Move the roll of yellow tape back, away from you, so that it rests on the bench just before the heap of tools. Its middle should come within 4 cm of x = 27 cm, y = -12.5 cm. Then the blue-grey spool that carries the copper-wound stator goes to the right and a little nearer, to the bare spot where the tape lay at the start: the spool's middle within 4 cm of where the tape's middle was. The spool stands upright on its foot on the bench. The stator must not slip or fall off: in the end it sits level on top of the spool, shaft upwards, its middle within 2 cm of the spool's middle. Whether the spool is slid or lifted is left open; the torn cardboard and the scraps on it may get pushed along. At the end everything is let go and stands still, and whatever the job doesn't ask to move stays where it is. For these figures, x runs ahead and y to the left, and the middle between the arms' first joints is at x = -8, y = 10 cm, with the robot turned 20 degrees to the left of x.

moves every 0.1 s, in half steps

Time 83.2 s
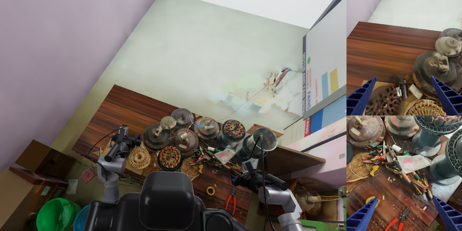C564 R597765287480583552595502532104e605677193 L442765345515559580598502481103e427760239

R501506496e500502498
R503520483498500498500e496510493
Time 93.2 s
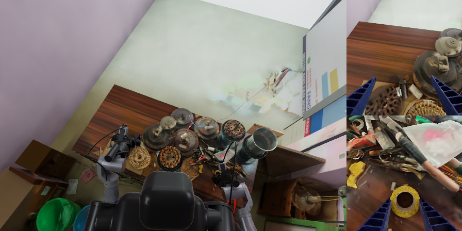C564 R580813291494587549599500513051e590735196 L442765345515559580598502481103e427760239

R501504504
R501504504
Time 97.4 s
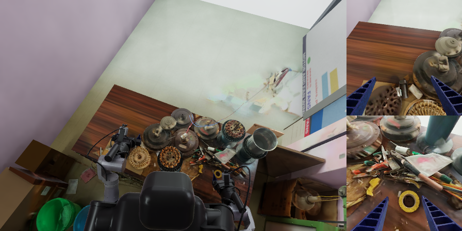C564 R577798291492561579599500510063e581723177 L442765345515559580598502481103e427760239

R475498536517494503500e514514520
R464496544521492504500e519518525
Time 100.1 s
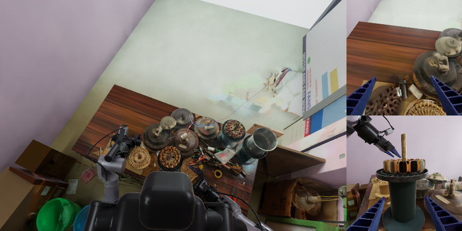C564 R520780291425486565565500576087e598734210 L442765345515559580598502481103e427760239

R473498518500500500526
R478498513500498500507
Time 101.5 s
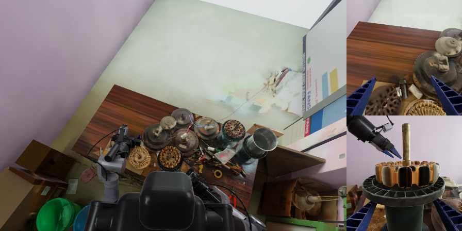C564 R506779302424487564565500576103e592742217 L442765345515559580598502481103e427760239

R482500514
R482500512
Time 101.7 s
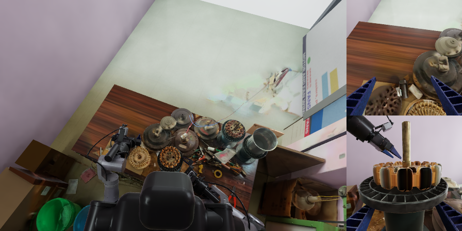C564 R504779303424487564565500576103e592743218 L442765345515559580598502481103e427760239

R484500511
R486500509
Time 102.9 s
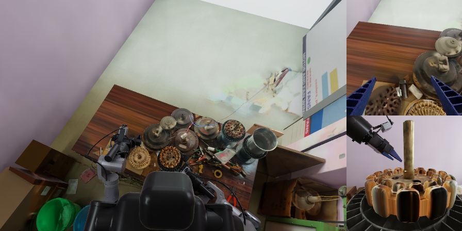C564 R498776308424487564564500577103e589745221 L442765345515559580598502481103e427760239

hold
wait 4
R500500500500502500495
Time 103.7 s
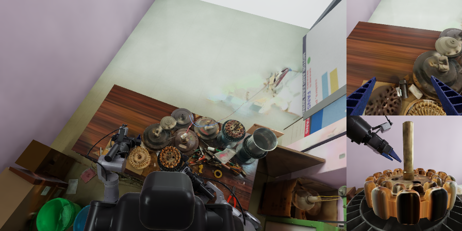C564 R498776308425486565565501576098e589746220 L442765345515559580598502481103e427760239

R500498500500500500495
R502498500500500500495
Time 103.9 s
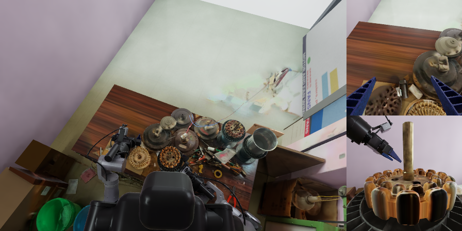C564 R498776308425487565565501576095e589745220 L442765345515559580598502481103e427760239

R500496500500500500495
R500490500500500500495
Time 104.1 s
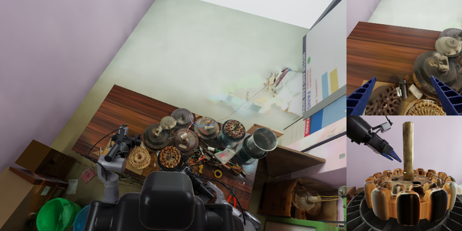C564 R498776308425487565565501576092e589745220 L442765345515559580598502481103e427760239

R500484500500500500495
R502474502502500502495
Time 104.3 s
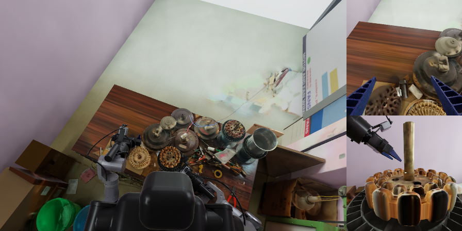C564 R498776308425489565565501576090e590745219 L442765345515559580598502481103e427760239

R500466502503500504495
R498458502505500503495
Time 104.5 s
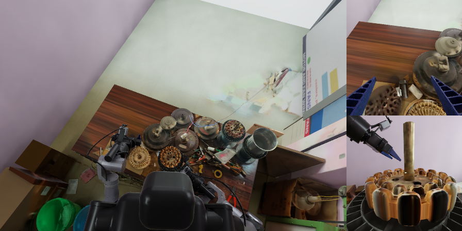C564 R499775308425490565565501576090e591744219 L442765345515559580598502481103e427760239

R496450503505500505495
R495454503507498507509
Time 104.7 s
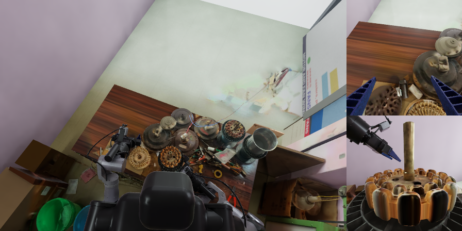C564 R499774308425491565565501576090e592743218 L442765345515559580598502481103e427760239

R495462503507498507500
R495468503507498505500
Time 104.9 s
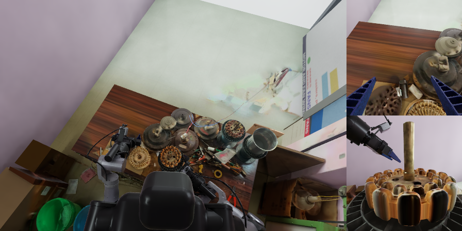C564 R499773308425491565565501576090e592743218 L442765345515559580598502481103e427760239

R493468504507500507500
R493468504506500507500
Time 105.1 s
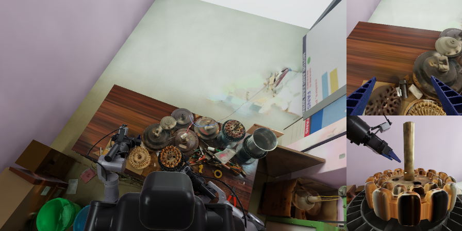C564 R499773308425490565565501576090e592743218 L442765345515559580598502481103e427760239

R495468503506498507500
R496476503505498505500
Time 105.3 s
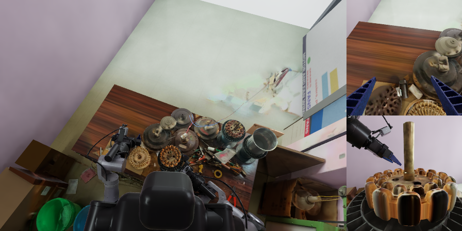C564 R499771308425488565565501576090e592743219 L442765345515559580598502481103e427760239

R496486503
R498492500
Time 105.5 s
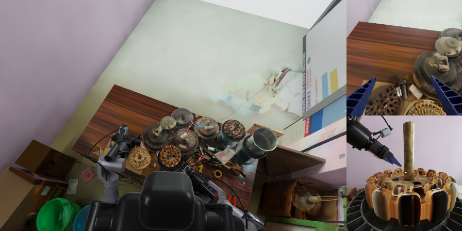C564 R499770308425487564565501576090e592743219 L442765345515559580598502481103e427760239

R498494500
R500496500
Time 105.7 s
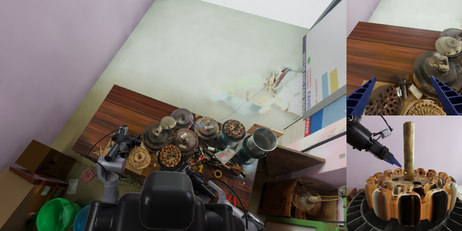C564 R498770308425487564565501576090e592743219 L442765345515559580598502481103e427760239

hold
hold
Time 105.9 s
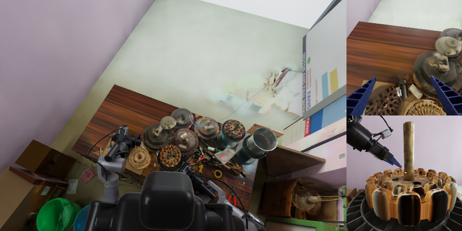C564 R498769308425486564565501576090e592743219 L442765345515559580598502481103e427760239

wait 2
R509498492500504498504
R520496486500506498500
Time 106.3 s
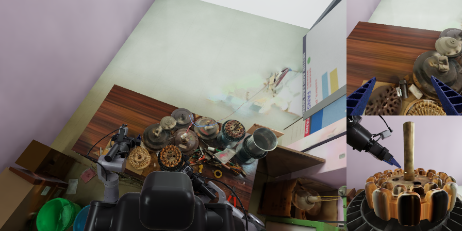C564 R499769308425486565566500575090e592743217 L442765345515559580598502481103e427760239

R523498481498508500500
R523500483498508500500
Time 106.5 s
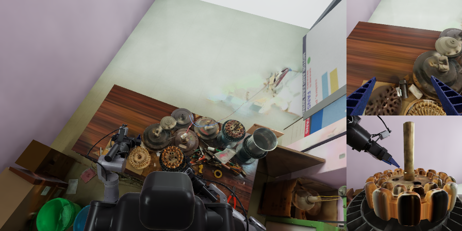C564 R502769306427487567568500573090e592742214 L442765345515559580598502481103e427760239

R521496481500506500500
R523494481500506500500
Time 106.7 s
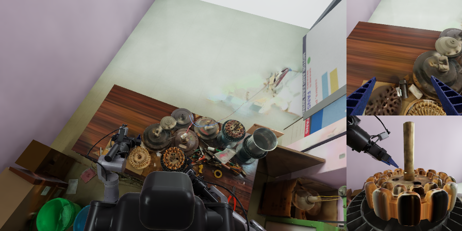C564 R504768304429487569570500572090e592740211 L442765345515559580598502481103e427760239

R524498479498508500500
R522500479498508500500
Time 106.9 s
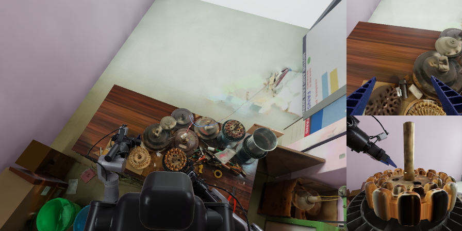C564 R506768303431487571572500570090e592739207 L442765345515559580598502481103e427760239

R521498481500508500500
R523498481500510500500
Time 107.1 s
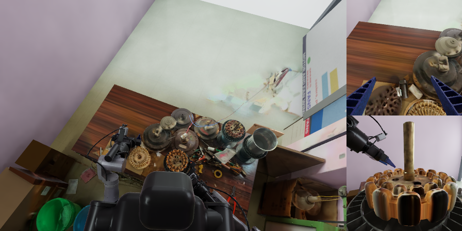C564 R509768301433487573574500568090e592738204 L442765345515559580598502481103e427760239

R522500479498510502500
R520500480498508502500
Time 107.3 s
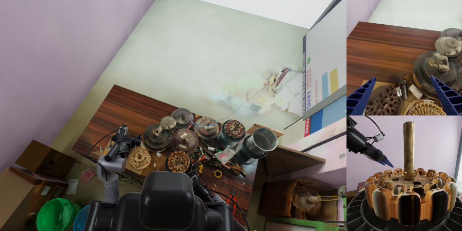C564 R511768299436486575576500565090e591737201 L442765345515559580598502481103e427760239

R521500481500508500500
R523500481500510500500
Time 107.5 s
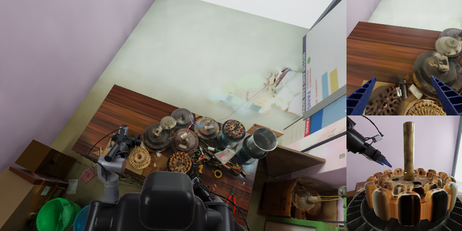C564 R513767298438486577578500563090e590736198 L442765345515559580598502481103e427760239

R522500479498510500500
R520500480498508500500
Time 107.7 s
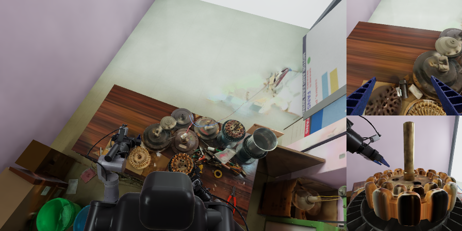C564 R516767296440487579580500560090e590734195 L442765345515559580598502481103e427760239

R520500480498508500500
R522502479498510500500
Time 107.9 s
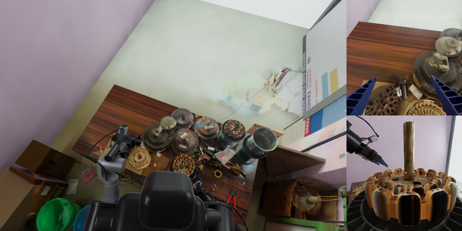C564 R518767294443487581582500557090e589733192 L442765345515559580598502481103e427760239

R522502479498510502500
R520500480500510502500
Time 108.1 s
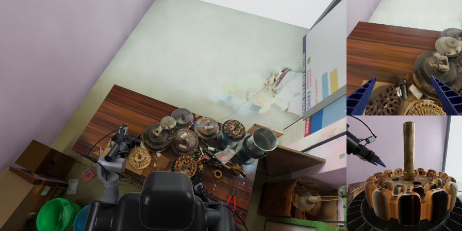C564 R520767292446486583584500554090e588732190 L442765345515559580598502481103e427760239

R520502480500510500500
R522508479498510498500
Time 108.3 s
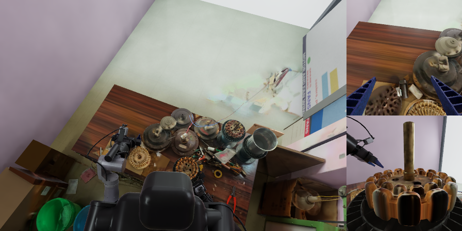C564 R522767291449486585586500551090e586730187 L442765345515559580598502481103e427760239

R524508479498510498500
R522506479498508500500
